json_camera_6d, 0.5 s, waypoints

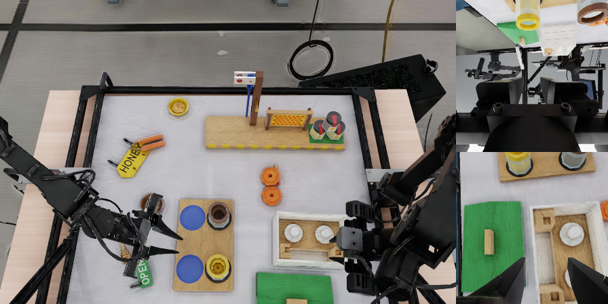R 231 212 753, -50 30 81, 13 -90 42, 32. L -116 207 775, 90 35 27, 22 -88 41, 25. Camera 1000, 1 -43 -90
{"right": {"position": [0.231, 0.212, 0.753], "rotation": [-0.857, -0.313, -0.410, 0.129, -0.900, 0.417], "gripper": 0.032}, "left": {"position": [-0.116, 0.207, 0.775], "rotation": [-0.379, 0.307, 0.873, 0.225, -0.885, 0.408], "gripper": 0.025}}

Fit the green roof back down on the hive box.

{"right": {"position": [0.181, 0.363, 0.842], "rotation": [-0.963, -0.153, -0.222, 0.048, -0.907, 0.418], "gripper": 0.033}, "left": {"position": [-0.117, 0.207, 0.775], "rotation": [-0.379, 0.307, 0.873, 0.225, -0.885, 0.408], "gripper": 0.024}}
